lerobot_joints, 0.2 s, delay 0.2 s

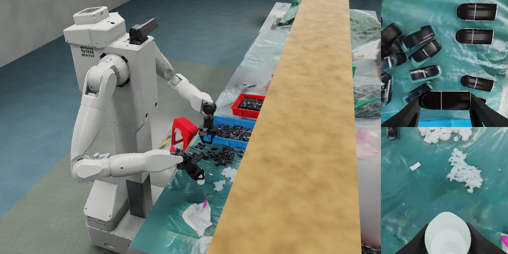R joints 1 -43 22 112 -12 -52 32, 484 -181 88, 38 44 -81, 76 -65 1, 38. L joints 12 40 -38 -112 -42 44 87, 420 136 73, 0 -18 -98, -100 -2 0, 51. Camera 884 -1455 1307, -28 78 -56, 94 34 0
{"right_j1.pos": 1.4, "right_j2.pos": -42.8, "right_j3.pos": 22.0, "right_j4.pos": 112.4, "right_j5.pos": -11.7, "right_j6.pos": -51.6, "right_j7.pos": 32.0, "right_grip.pos": 43, "left_j1.pos": 11.6, "left_j2.pos": 39.9, "left_j3.pos": -37.6, "left_j4.pos": -112.5, "left_j5.pos": -42.4, "left_j6.pos": 44.1, "left_j7.pos": 86.9, "left_grip.pos": 57}

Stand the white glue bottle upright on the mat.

{"right_j1.pos": 9.5, "right_j2.pos": -45.0, "right_j3.pos": 21.3, "right_j4.pos": 119.4, "right_j5.pos": -15.0, "right_j6.pos": -51.8, "right_j7.pos": 25.3, "right_grip.pos": 36, "left_j1.pos": 14.9, "left_j2.pos": 41.8, "left_j3.pos": -34.1, "left_j4.pos": -109.2, "left_j5.pos": -39.7, "left_j6.pos": 40.9, "left_j7.pos": 88.9, "left_grip.pos": 51}
